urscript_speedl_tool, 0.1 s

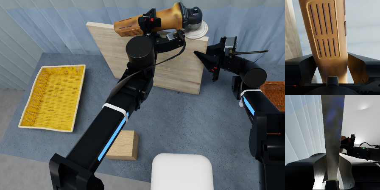R 89 572 433, -89 -34 29, -31 0 -95, 17. L -45 448 475, 16 0 99, 8 -100 -1, 50. Camera 881, -15 88 44, 99 17 0

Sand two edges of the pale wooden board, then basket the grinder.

speedl(in_tool([0.000, 0.000, 0.000, 0.00, 0.00, 0.00]), a=5) # right
rq_move(255) # right
speedl(in_tool([-0.025, -0.001, -0.003, -0.02, 0.01, 0.03]), a=5) # left
rq_move(236) # left
